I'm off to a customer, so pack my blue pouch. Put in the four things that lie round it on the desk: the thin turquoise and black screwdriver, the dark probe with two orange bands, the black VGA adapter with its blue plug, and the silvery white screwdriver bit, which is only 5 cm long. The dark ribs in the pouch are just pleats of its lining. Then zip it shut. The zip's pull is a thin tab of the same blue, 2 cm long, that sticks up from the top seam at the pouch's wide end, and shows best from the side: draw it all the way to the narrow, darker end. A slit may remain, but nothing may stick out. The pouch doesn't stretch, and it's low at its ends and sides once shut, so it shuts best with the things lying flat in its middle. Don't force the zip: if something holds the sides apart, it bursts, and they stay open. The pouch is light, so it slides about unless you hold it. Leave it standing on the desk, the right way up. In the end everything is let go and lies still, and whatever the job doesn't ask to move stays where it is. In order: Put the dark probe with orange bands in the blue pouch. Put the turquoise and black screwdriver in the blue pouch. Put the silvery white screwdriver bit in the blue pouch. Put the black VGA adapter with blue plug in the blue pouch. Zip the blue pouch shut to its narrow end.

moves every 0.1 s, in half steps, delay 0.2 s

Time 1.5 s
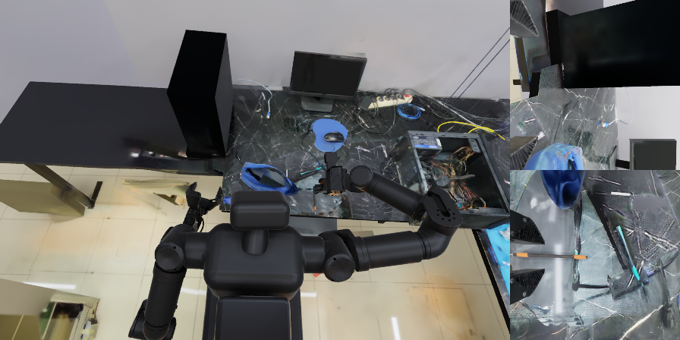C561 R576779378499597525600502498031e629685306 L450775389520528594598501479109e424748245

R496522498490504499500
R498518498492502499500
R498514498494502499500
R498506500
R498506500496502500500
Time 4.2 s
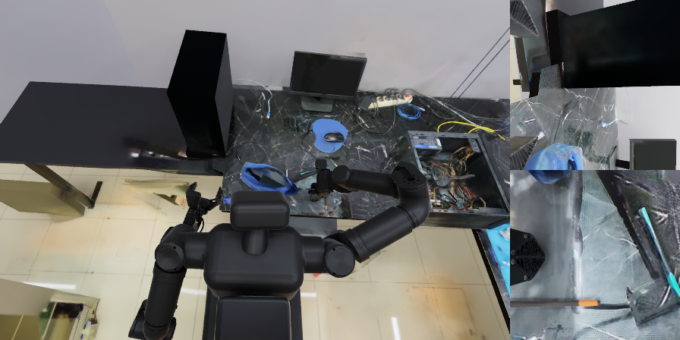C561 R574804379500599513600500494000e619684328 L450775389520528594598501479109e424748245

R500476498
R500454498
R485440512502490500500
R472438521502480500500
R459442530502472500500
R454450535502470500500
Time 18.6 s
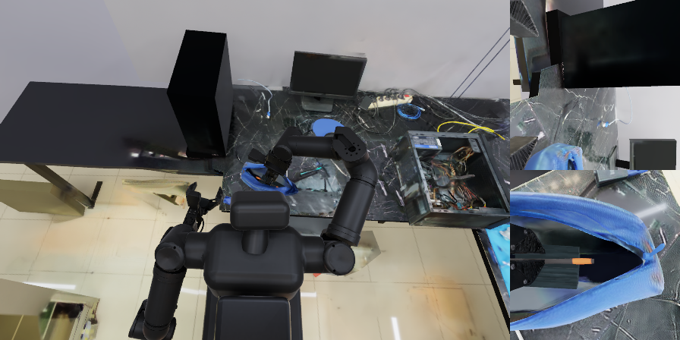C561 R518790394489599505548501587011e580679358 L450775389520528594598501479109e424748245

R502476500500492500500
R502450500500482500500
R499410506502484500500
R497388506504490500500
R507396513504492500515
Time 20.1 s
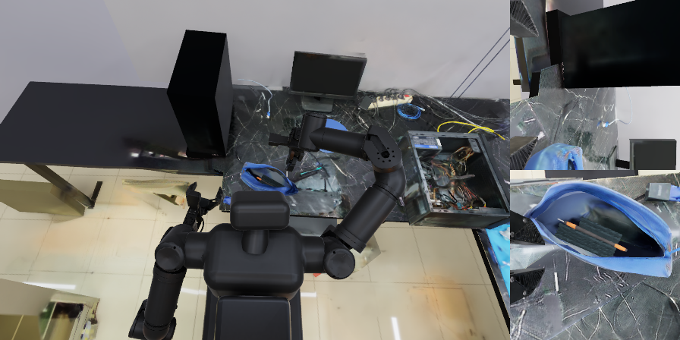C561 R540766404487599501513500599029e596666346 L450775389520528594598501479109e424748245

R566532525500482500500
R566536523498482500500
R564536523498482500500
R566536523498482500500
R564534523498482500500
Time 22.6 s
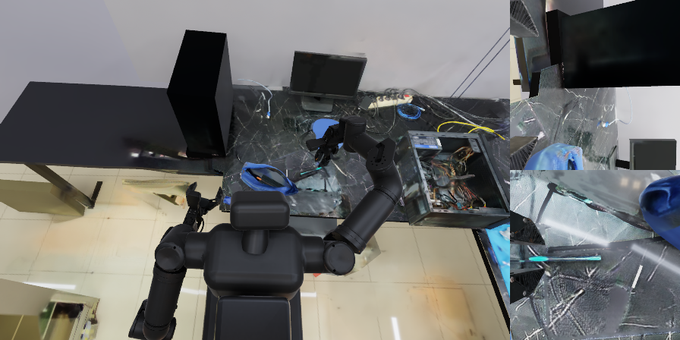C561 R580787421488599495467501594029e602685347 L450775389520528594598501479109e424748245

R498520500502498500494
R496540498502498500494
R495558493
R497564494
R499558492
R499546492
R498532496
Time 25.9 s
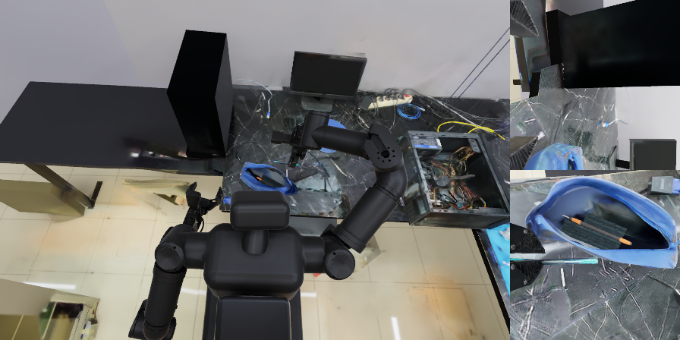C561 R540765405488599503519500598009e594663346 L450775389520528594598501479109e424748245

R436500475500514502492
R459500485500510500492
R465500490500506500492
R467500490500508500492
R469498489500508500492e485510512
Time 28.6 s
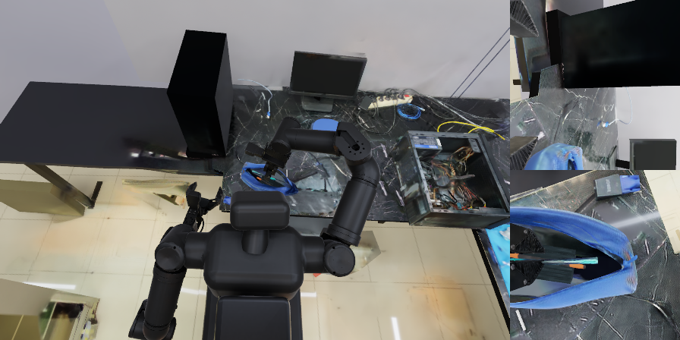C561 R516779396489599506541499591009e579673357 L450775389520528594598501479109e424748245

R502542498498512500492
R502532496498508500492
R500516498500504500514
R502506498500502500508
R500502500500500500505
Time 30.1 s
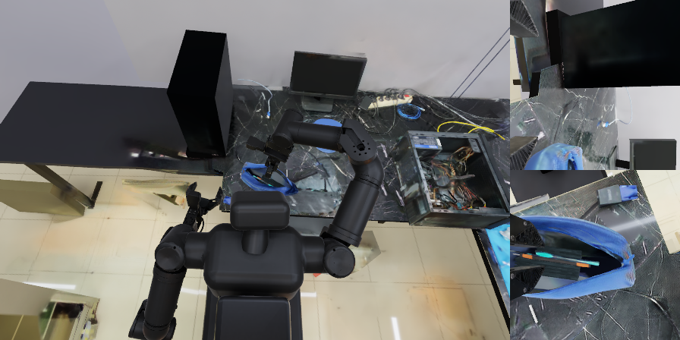C561 R517767396489599504543501590025e580667355 L450775389520528594598501479109e424748245

R550496538498538498500
R552498540500540498500
R550498538498540498500
R548502536498538498500
R544506535500538498500
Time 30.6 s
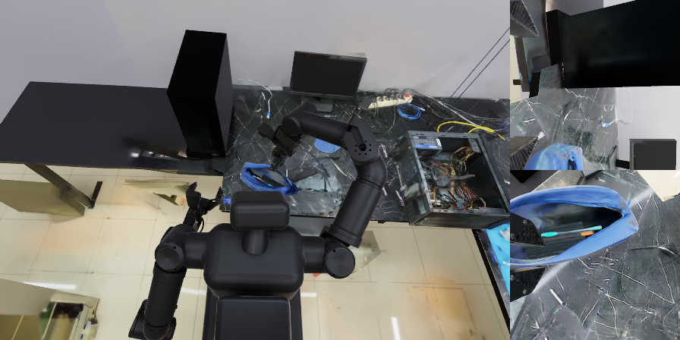C561 R528765404491599506570502572027e581666354 L450775389520528594598501479109e424748245

R541514531498538498500
R539520528498538498500
R532530522498538498500
R529540515498538498500
R523548511498538498500
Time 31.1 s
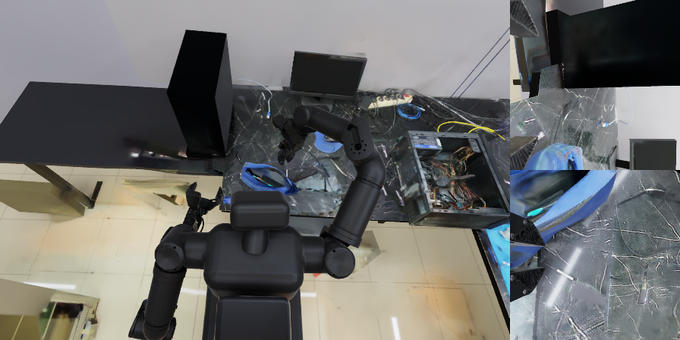C561 R537767411494600507590502543027e581667354 L450775389520528594598501479109e424748245

R517552508496536498500
R512536501496520498500
R510530501498516498500
R508530505500520498500
R508532499498518498500
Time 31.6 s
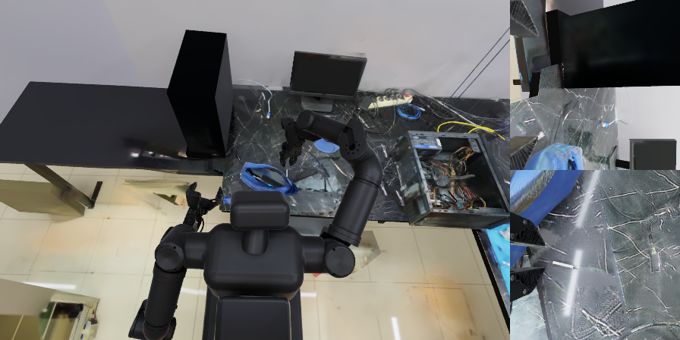C561 R541777414497600506599501516027e581672356 L450775389520528594598501479109e424748245

R504528496496514500500e514532504
R504522498498512500500e518532502
R500520500500512502500
R498514500500510502500
R498508498
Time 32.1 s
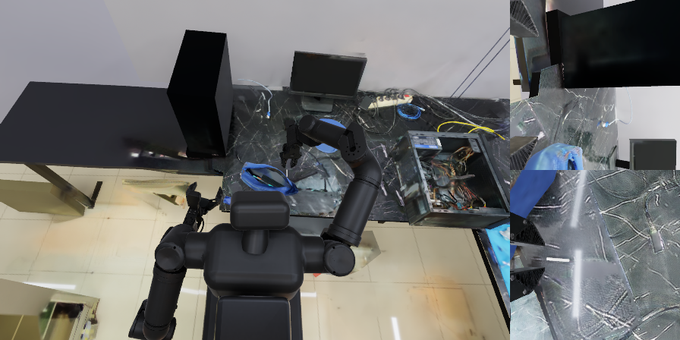C561 R543783415500600506600500502027e583677357 L450775389520528594598501479109e424748245

R502508498498504500500
R502510498498506500500e514526500
R504512500500508500500e518532498
R498512500500508502500
R498506500
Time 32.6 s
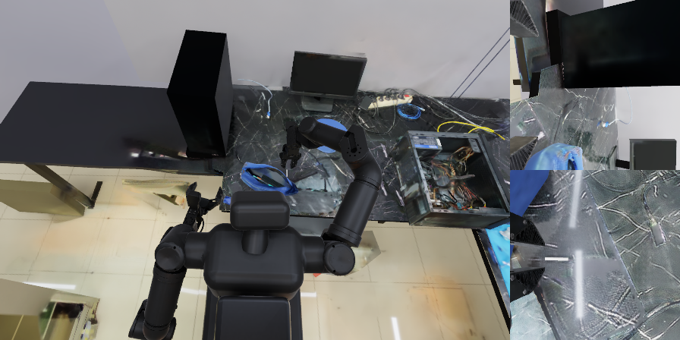C561 R543785415500600505600500496027e584680357 L450775389520528594598501479109e424748245

hold
hold
hold
R498520500500498500495 L504504496492500501500
R498540502500498500495 L509508495484500502500
R498558500 L517502494475500505500e466518536
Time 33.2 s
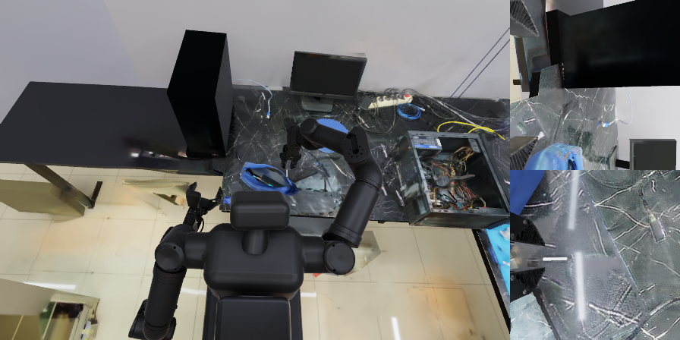C561 R543787415500600506600500494026e585683357 L450775389520529593598500479109e423748246

R500564500e493552507 L519502494469498507500e469536561
R502558498e495552506 L525498495469502509500
R498548498 L523496496469500509500
R498532502 L520492500469498507500
R498522502 L520492502475498503500e511552636
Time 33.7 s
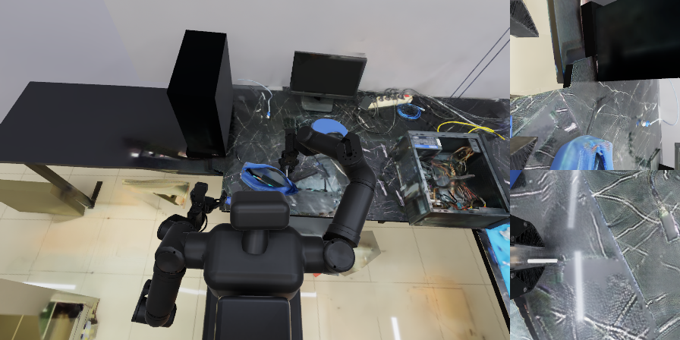C561 R543800415500600505600500495023e583691358 L455781384517557580598500479109e421756258

R500510502 L513484513488498503500
R502504500500498500477 L500506498471498507500e403494628
R502500500500498500477e506514497 L503508490459498510500e350464653
R502500500500500500486e508516497 L506510485449496510500e276398685
L499524474436494515500e255340714
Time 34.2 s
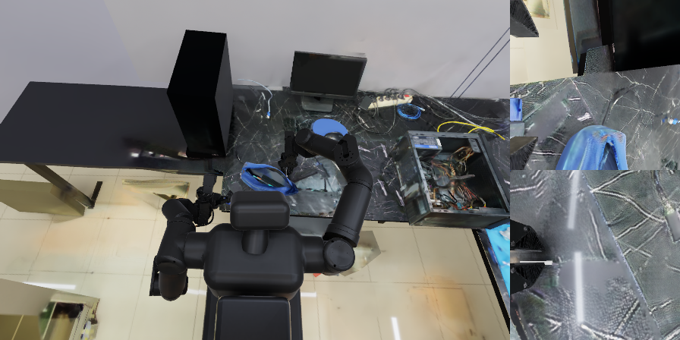C561 R542804416500600505600500496009e582694359 L462781384516569571598499479109e422763283

L478548461423492524500e288306722
L456560461424488532500e361308700
R502478500 L456548475438488531500e434340662
R502456500 L477530487449492525500e484380629
R494436501500490500496 L498516496460496518500e515414604
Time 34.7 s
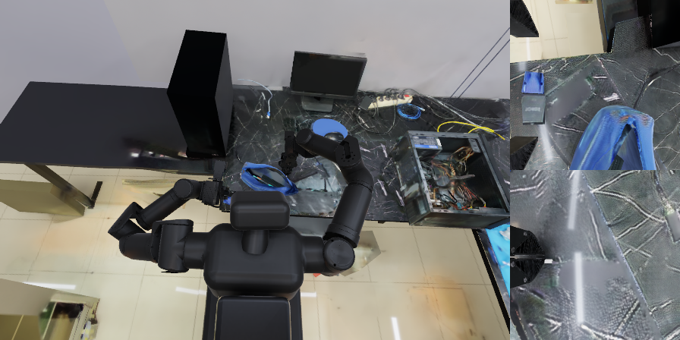C561 R542803415500600505600500495004e583695358 L469784379514592538598494479109e390740319

R490432499502482500496e515478494 L510510501466498512500
R486432496502472502496e511478495 L512508499473500509500
R485436492502466504496 L510508501477500508500
R484436496502464500496 L504504502487500505500
R485436494502464500496 L500500504
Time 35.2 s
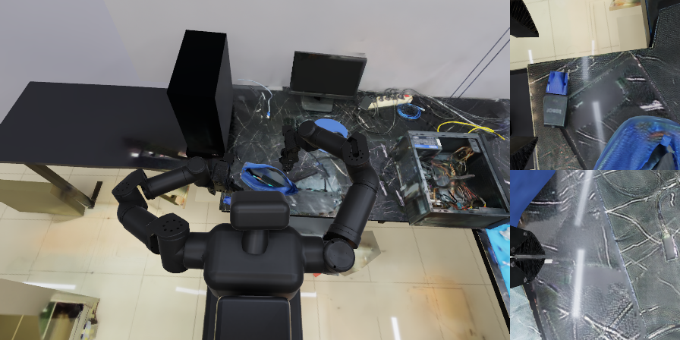C561 R541790413499600504599500511004e586690357 L470789375502600503598499483109e392722342

R482436496502464500496 Le495466511
R482434496502464500496 Le494460513
R479438494502464502497 L496496504
R479442492502464502496
R475452485502464502496
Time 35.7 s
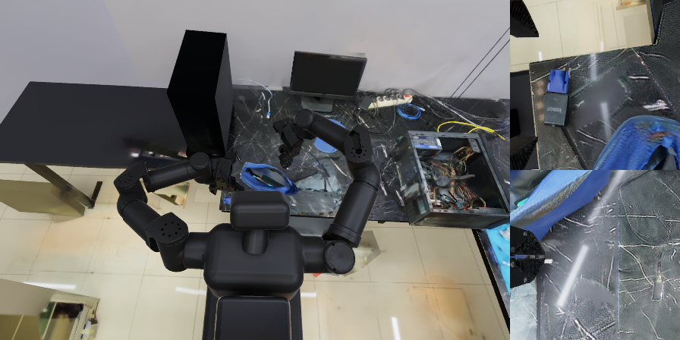C561 R538775410498600503590500543004e583682357 L470789376500600500599500483109e394716346

R468460480502462502496 Le497460512
R462470476502462502496e492474497 Le496452514
R457478471502464502496e490470497 L493498507
R461484468502464498496 L498500502
R463492468502466498496
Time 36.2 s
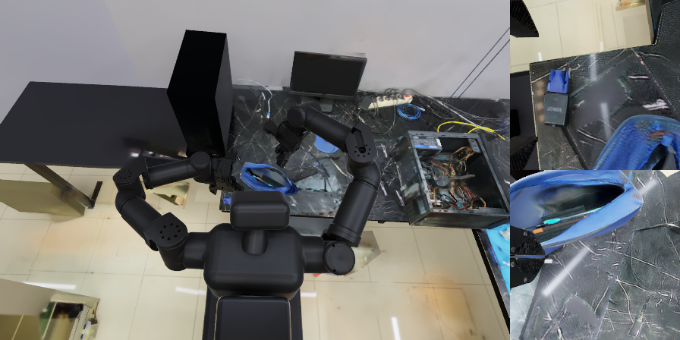C561 R531766405495600502572502570004e582677357 L470789376500600500598500482109e394711348

R470496479502478500496 Le499464510
R476500479500482502496e492474495 Le501460510
R478502479500480502496e491466493 L496498504
R483496486502482498496
R487498489502486498496
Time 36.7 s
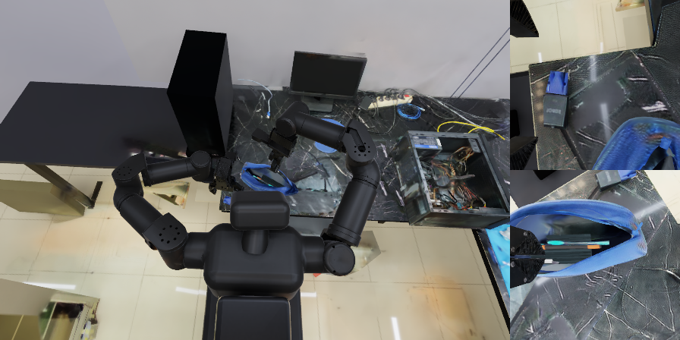C561 R524765398494600501554502584004e580674357 L470789376500600500599500483109e394707349

R487498491502488500496 Le501470508
R485498490502490500496e490474495 Le503468508
R487498493500492500496e487468493
R496496496502492498496
R496498498502494498496
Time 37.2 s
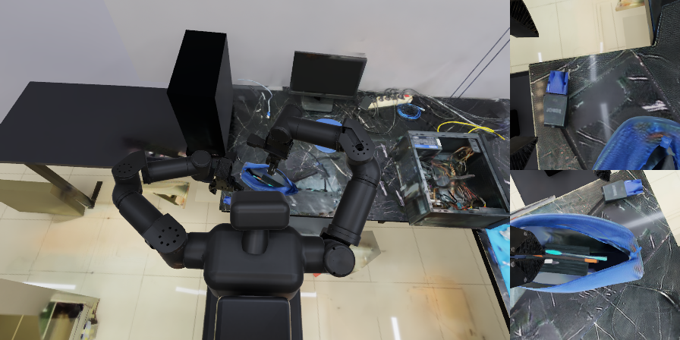C561 R520766395494600501544501590004e578670356 L470789376500600500598500483109e394704350

R492498495502494500496
R492498497502494500496 Le503476506
R492496497e494484495 Le503478506
R494496501e494484495
R500496502
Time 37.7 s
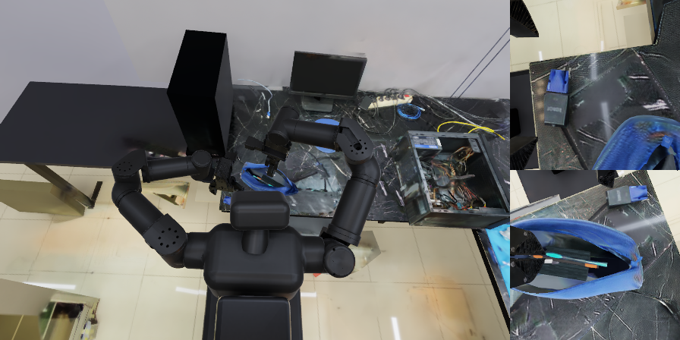C561 R519766394495600501540501592004e577667356 L470789376500600500598500483109e394702350

hold
hold
hold
hold
hold
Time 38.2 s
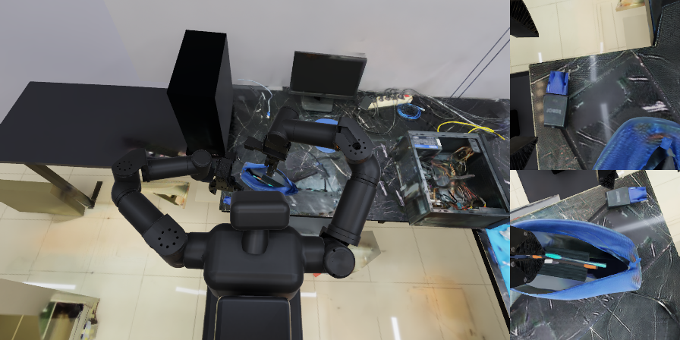C561 R519766394495600502540500592004e576665355 L470789376500600500598500483109e395701351

hold
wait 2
R502518502
R502538502
R504558498
R505566494
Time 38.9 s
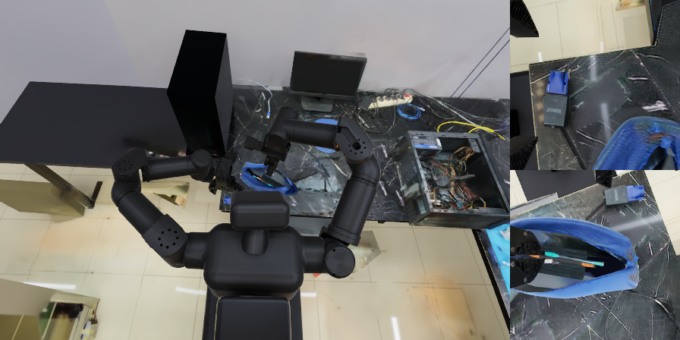C561 R518767395495600503539499592004e576667356 L470789376500600500598500483109e395701351

R503568494496502500496
R501566492496504500496 Le502484504
R502560496498510500496 Le504482504
R503554494498514500496
R502542496498512500496
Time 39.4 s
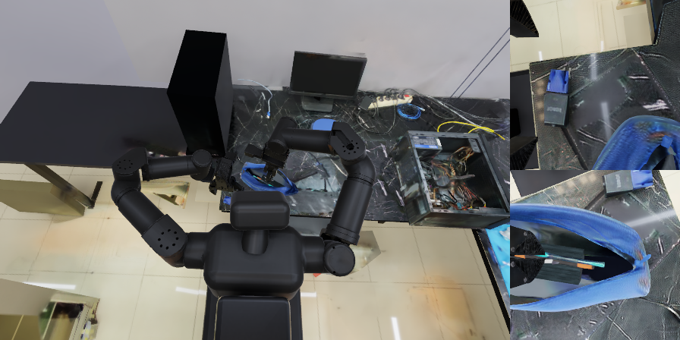C561 R518781395495600502541500591004e576675358 L470789376500600500598500483109e395700351

R500532496498510500496
R500518498500506500514
R502510498498502498508
R502504498498500500506
R500504498 Le504484504
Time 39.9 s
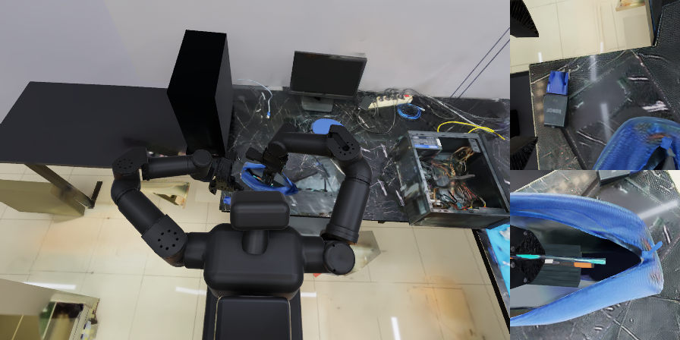C561 R518789394495600503549500587008e575679360 L470789376500600500598500483109e395699351

R502480498500492500500 Le504484504
R500456496500484500500
R500432504502486500500
R499424506502492500500e507464489
R499426506502494500500
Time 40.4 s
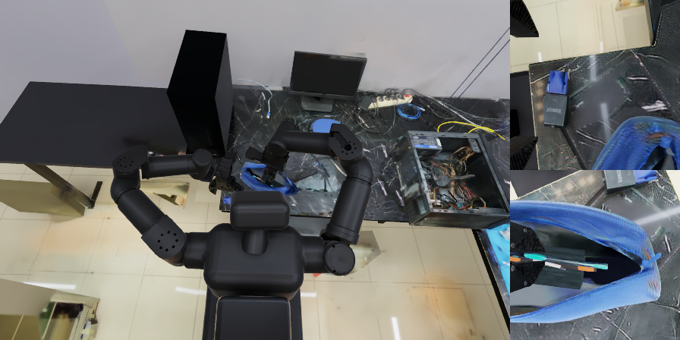C561 R519784393495600501543501590011e576676359 L470789376500600500598500483109e396697352

R502428502502496502540 L512514497
R510426501502498504540 L527528495500502498500
R527450497506498517540 L527544493500504500500
R539474494511496527540e619502445 L521554494500504500500
R554496484508496533540e639524427 L513552495
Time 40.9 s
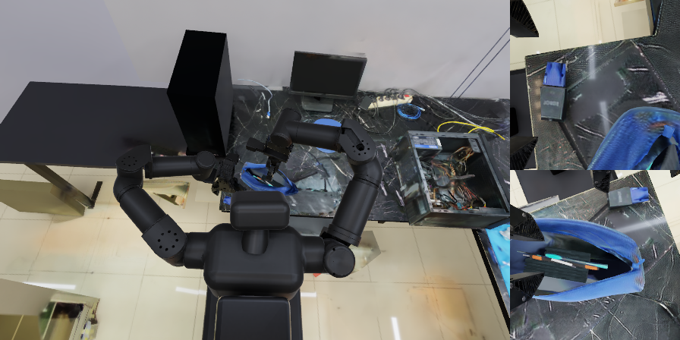C561 R520766394491600503539501592045e582669353 L474792376501600501598499482109e398699353

R556502484510496535538 L500546496
R557514480510496535524 L498536500
R553526478508496535512 L498532500
R551536475506496535500 L498526500
R551542477506496535500 L498522498
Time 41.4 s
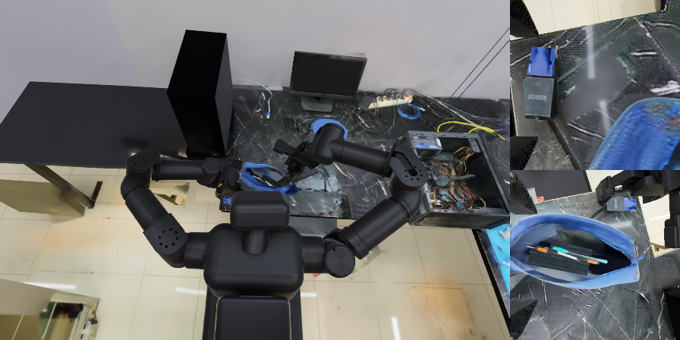C561 R532765392462591512533501594098e613677334 L476803375501600501598499480109e401704356

R551546477506498535500 L500512500500500502468
R551548477506498535500 L498506500500500502468
R551548479506498535500 L498502502500500500473
R554550482506498535500 L498502502500498500487
R556552482506498533500 L498502502500498500489
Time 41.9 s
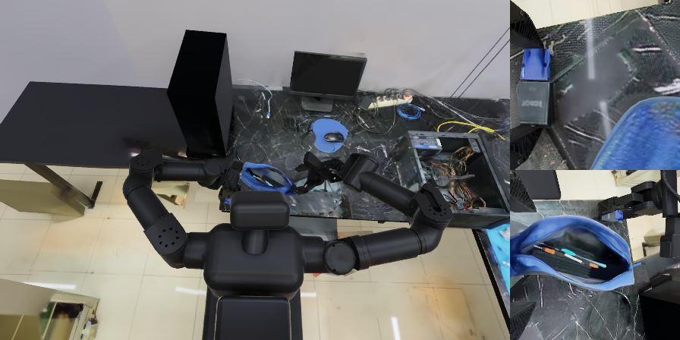C561 R543772389433572518527501596099e628692310 L476806375501600500598500480089e403705356

R559554480507498531500 L496502502500500500489
R551552479505498529500 L498478502500500500489
R544550481501496524500 L498452502
R532542483500496516500 L515432510500502500490
R523534488501498510500 L526428517502506500490
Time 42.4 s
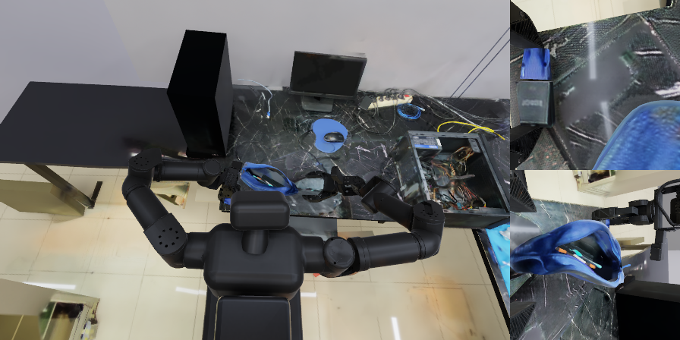C561 R554780386414546521523500597099e629700306 L475804374500600500598500481088e402704356

R517524490501498510500 L530436519502506498490e513480509
R515522490501498508500 L532438520502506498490e517482512
R511520489499498506500 L538438522502506498490
R511518491499498506500 L542434523502508498490
R507514493 L526454519502506500490
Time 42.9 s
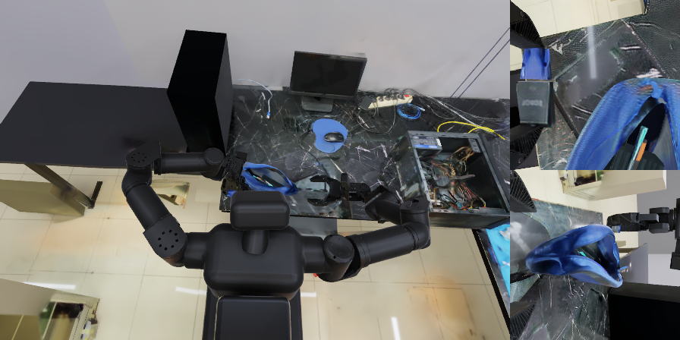C561 R559785384409536520522500598099e627706312 L481788377500600499597499477088e404698358

R503512494 L526454519502506500490
R500504498 L532446518502506500490
L538440522504506498490
L538444524502506498490
L544446525502508500490e544458517
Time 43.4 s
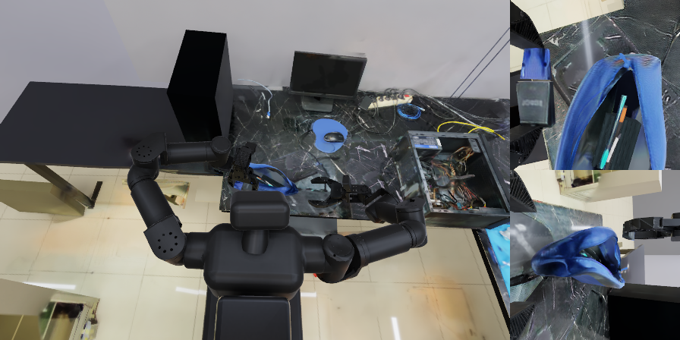C561 R560786384408534520521500598099e626708314 L489775381500600499596500471088e412692362

L553456530502508500490e558462518
L559466533502508500490
L561484533502506500490
L562496525500506498490
L538500516
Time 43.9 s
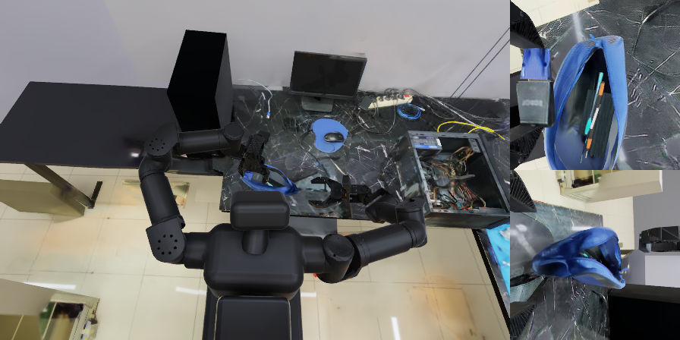C561 R560787384408534520521500598099e625708314 L502765387500600500594500465088e424687366

L530502515500502498490
L530502515500504498490
L531502511
L525502511
L521502508
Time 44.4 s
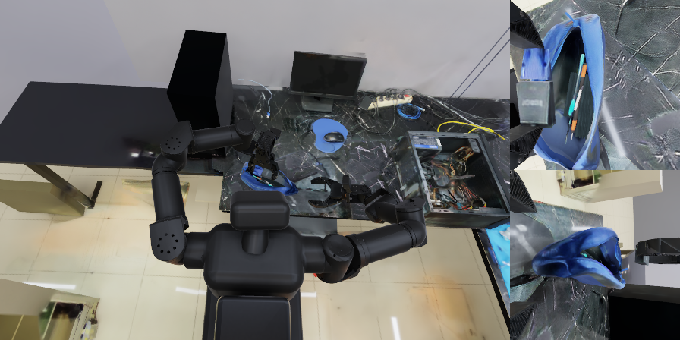C561 R560787384408534519521500598099e625708314 L511766392500600500592500461088e435689369

L517500506500502500490
L515500506
L510500503
L508500503
L510498503
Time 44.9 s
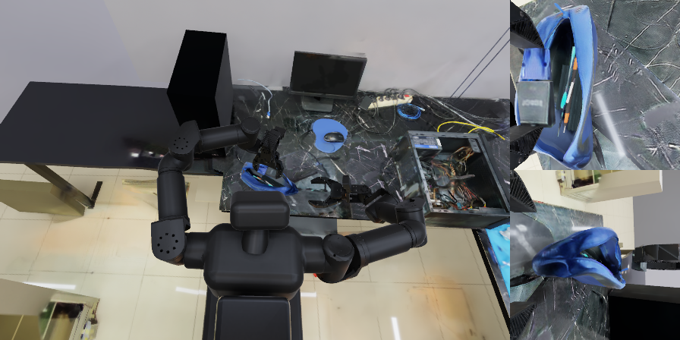C561 R560787384408534519521500598099e625708314 L515767393500600500592500460088e440690369

L511500505500502500490e516492500
L511500505e516492500
L506498505
L504496502
L502496500
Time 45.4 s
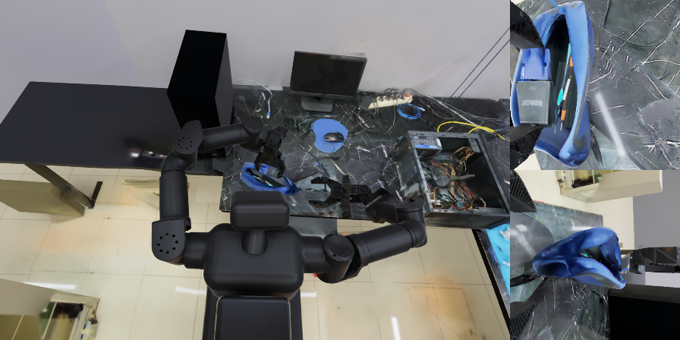C561 R560787384408534519521500598099e625708314 L517767394500600500591500460088e443689369

hold
hold
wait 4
R479510504 L502520498498502498490
R461520508 L502538498
R443528506 L500556498
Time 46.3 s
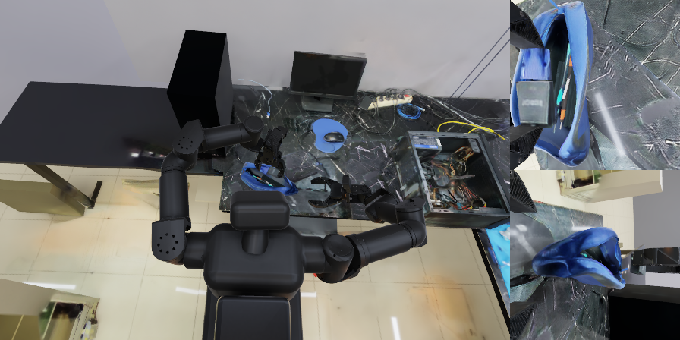C561 R559787384408534520521500598099e625709314 L518767394501600500591500459088e443689369

R437532507 L500562498
R437530505 L498564498
R441530506 L498562498
R453524507500500498492 L500556498e504548496
R461518506500500498492 L500550498e504548496
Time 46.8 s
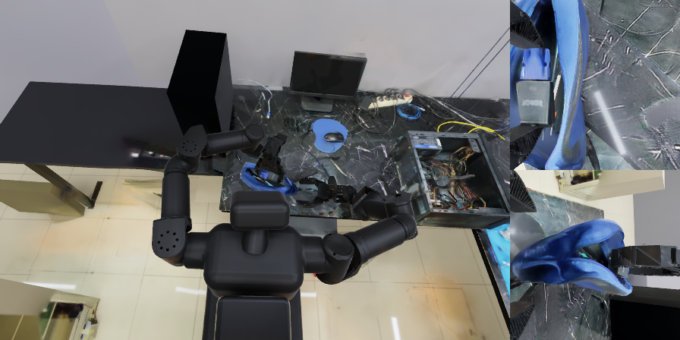C561 R546794387408534520521500598099e621713321 L518780394501600500591499458088e444696370

R467510504500500500494 L503540494
R468508502 L502528496
R473508503 L500514500500502500514
R477506504 L498506500500502500511
R488504501 L500504500500500500509
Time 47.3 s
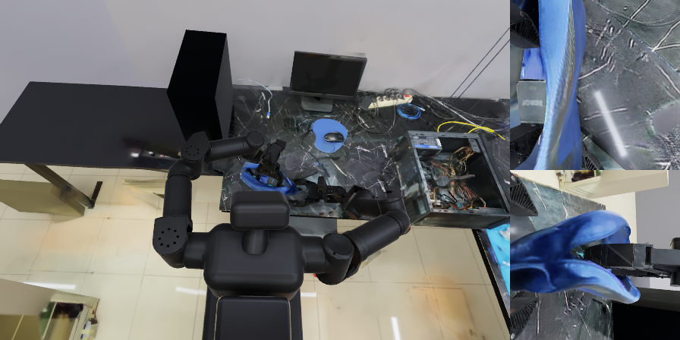C561 R537798388408535520522500598092e618715325 L518790394501600500591499458089e445703369

hold
hold
hold
L500478500
L500454500
R500500500500500500488 L500432504e488476503
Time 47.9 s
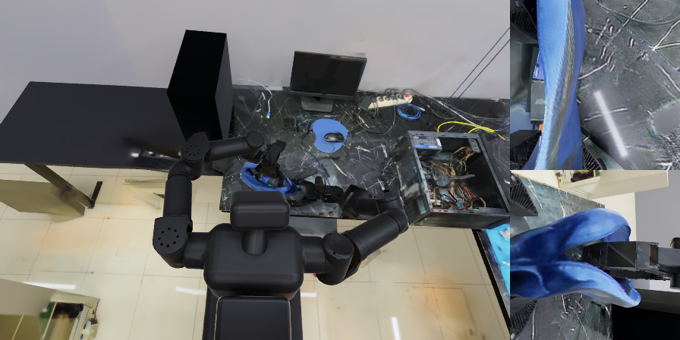C561 R535799388408535520521500598092e617716326 L518790394501600499591499458099e445703369

R500500500500500500488 L499424506e490470503
R500498500500500500490 L502424502
R500500500500500500488 L495426506502504500460
R500500502500500500490 L489428507502506500460
R500498502500500500487 L483450510506518497460
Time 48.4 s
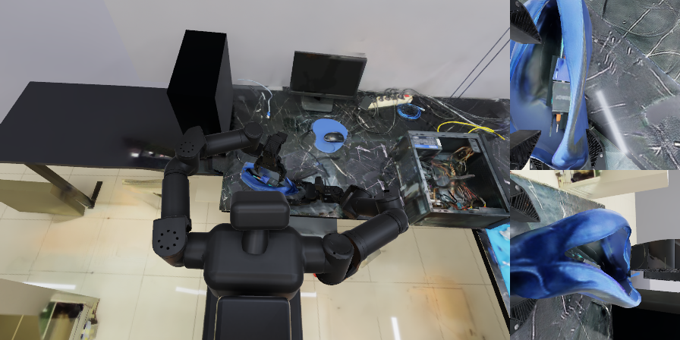C561 R535799388408535520521500598080e617716326 L518774394501600499591499458096e443697370

R500498502500500500491 L481472512509530495460e490462499
R500500500500500500494 L477486510506534497470e492466499
L470486517510536499481
L470492513508536497492
L475492511507534495500
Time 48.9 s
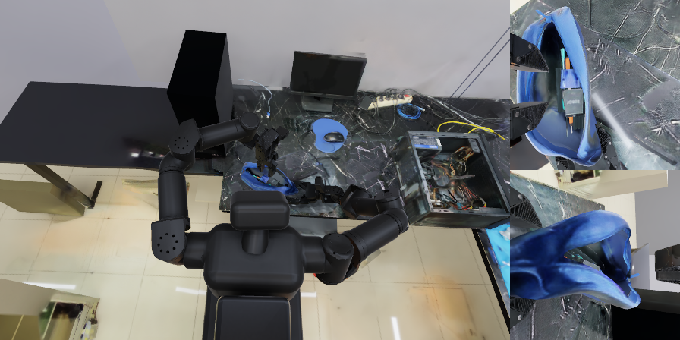C561 R535798388408534520521500598069e617716326 L513765396504600504579499438036e440689369

L475494509507534493500
L475494509507536493500
L475498507507536495500e480516498
L479500506505536494500e474494497
L475496507507536495500
